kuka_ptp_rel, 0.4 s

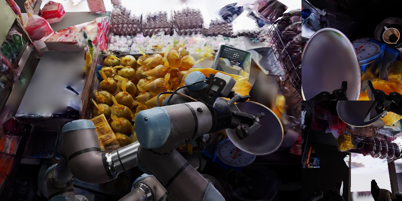R joints 45 -129 94 -123 -111 9, 251 -447 628, 35 -87 -34, 93 38 0, 53. L joints 24 -55 53 -117 -109 -60, 391 -500 264, -10 -56 -82, 14 81 -57, 39. Camera 3 -206 1075, 51 6 -86, 3 -100 -5

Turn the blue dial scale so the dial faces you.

R: GRIP(52.9)
L: PTP_REL {A1 0.23, A2 -0.45, A3 -0.40, A4 0.92, A5 -0.11, A6 0.21}
L: GRIP(39.5)
